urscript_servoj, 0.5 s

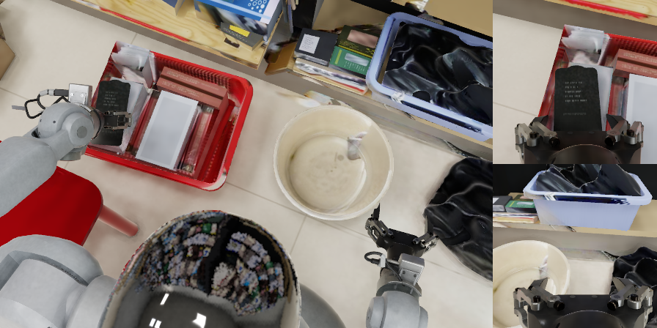R joints -88 74 27 116 13 -32 2, 421 -220 235, 80 10 -59, 13 -99 1, 97. L joints 79 -32 -22 -99 -87 33 -34, 391 462 162, 42 12 -90, 30 -95 1, 88. Camera 28 -35 1537, 26 11 -96, 39 -92 0
servoj([-1.5375, 1.2988, 0.4700, 2.0251, 0.2190, -0.5607, 0.0425]) # right
rq_move(0) # right
servoj([1.3870, -0.5641, -0.3864, -1.7200, -1.5144, 0.5828, -0.6018]) # left
rq_move(22) # left

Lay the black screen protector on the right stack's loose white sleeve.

servoj([1.3559, -0.4904, -0.2856, -1.7130, -1.5709, 0.4979, -0.5913]) # left
rq_move(108) # left
